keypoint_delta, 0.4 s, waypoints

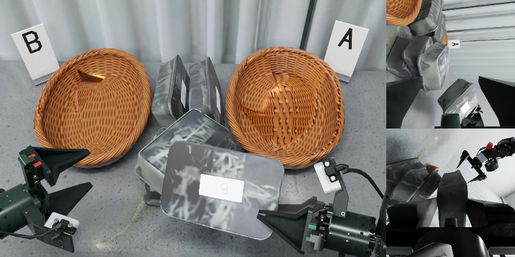R 90 521 270, -93 12 36, -32 -75 -57, 46. L -187 507 339, 73 17 66, 17 -98 6, 84. Camera 699, -2 77 64, 100 3 0

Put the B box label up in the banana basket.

R478485544472445446508511501 L509499514527486453522483491
